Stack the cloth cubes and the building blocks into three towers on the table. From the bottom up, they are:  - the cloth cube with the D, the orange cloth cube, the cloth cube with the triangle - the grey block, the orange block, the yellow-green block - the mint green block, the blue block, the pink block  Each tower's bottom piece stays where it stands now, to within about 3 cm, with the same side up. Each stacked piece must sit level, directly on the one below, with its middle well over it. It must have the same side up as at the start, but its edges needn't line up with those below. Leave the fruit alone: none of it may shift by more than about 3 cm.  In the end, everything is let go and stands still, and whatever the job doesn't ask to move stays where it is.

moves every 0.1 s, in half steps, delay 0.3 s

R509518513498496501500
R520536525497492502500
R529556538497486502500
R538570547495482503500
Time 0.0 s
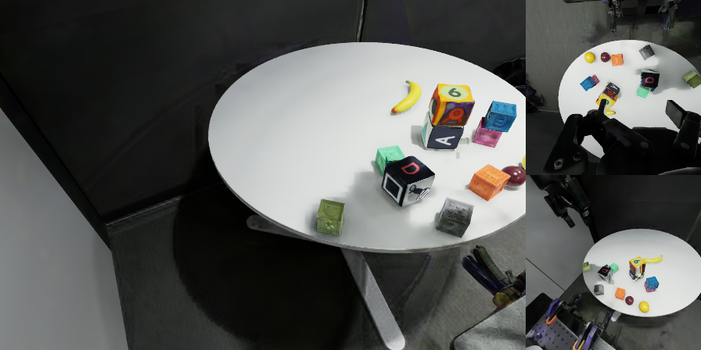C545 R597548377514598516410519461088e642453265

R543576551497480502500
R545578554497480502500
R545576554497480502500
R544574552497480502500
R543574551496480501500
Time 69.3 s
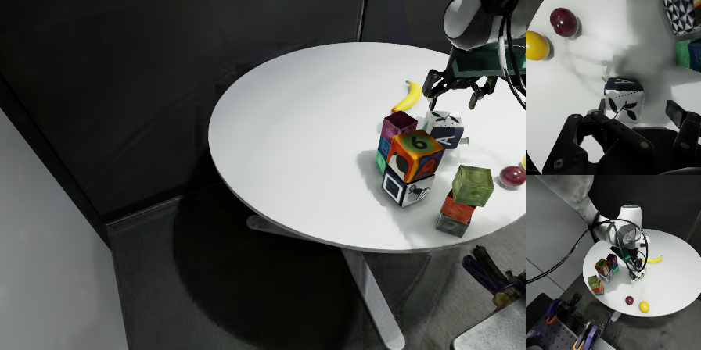C545 R604634429502600500401502510089e618488344

R509530523498510504500
R508526519498508504500
R505522514498508504500
R503516508498506504500
R502512503498506504500
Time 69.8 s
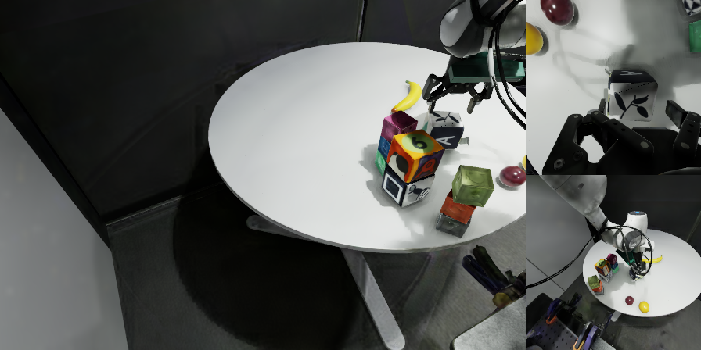C545 R606639434502600501401502514089e618495348

R501508502498504504500
R502508499498504504500
R502512499498504504500
R502518499498504504500
R502524499
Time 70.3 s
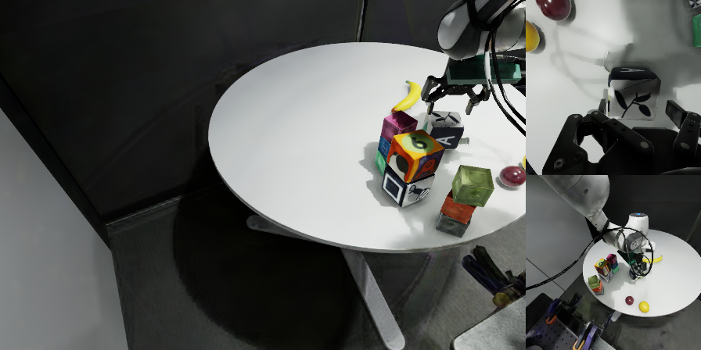C545 R607641436502600501401502515089e618497350

R500522500
R500516500
R500510503
R500506503
R500504503
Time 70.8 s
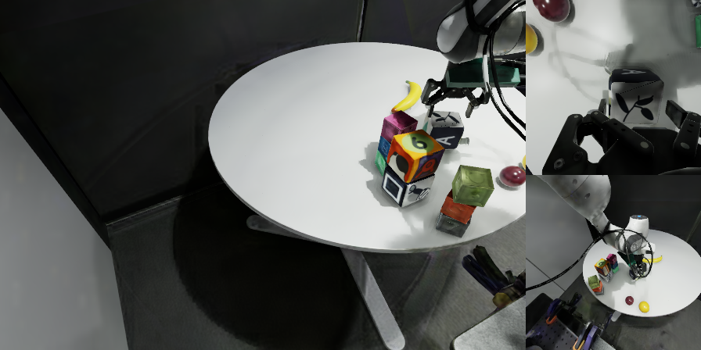C545 R607643435502600500401502516089e618498350

R498504501
R498504501
R498504501
hold
hold
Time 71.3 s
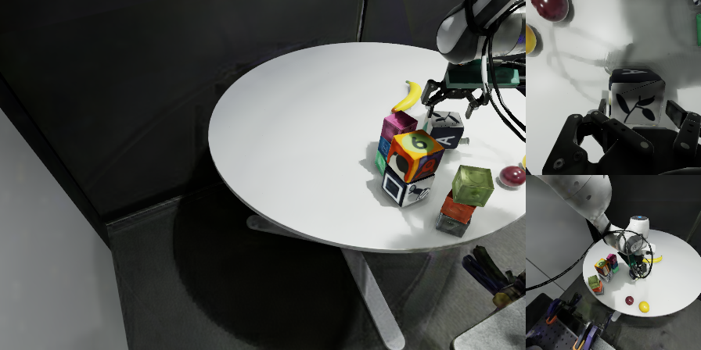C545 R607644435501600500402501517089e618499351

hold
hold
hold
R498502504
R497504507500502500500
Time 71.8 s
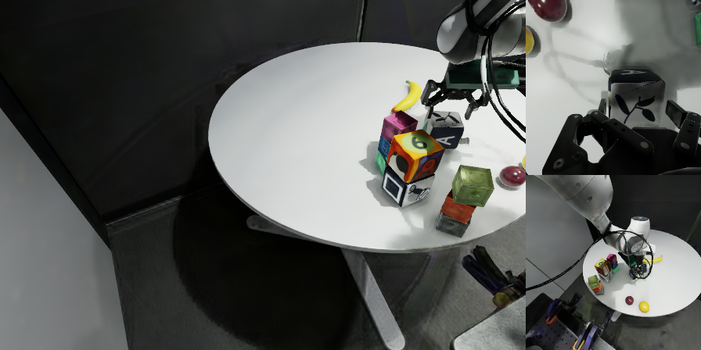C545 R607644435500600500402500517089e618499351

R497512507
R498518504
R500528503
R501534502
R500538503
